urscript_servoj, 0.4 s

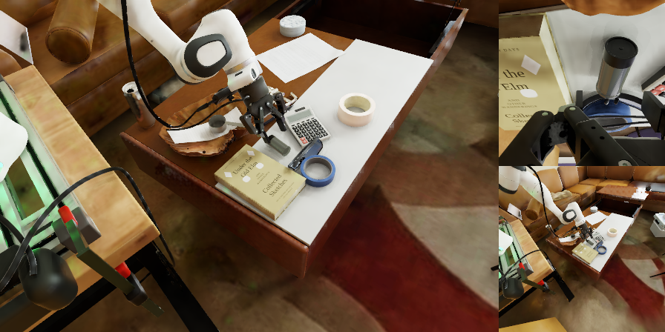R joints 45 95 -42 -94 44 158 82, 553 -144 69, 1 -57 -82, 100 2 0, 61. Camera 141 -592 699, 36 51 -78, 75 -65 -9
servoj([0.7791, 1.6627, -0.7316, -1.6341, 0.7632, 2.7586, 1.4311])
rq_move(77)

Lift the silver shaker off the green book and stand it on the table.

servoj([0.7826, 1.7203, -0.7606, -1.5494, 0.7448, 2.6859, 1.5323])
rq_move(78)
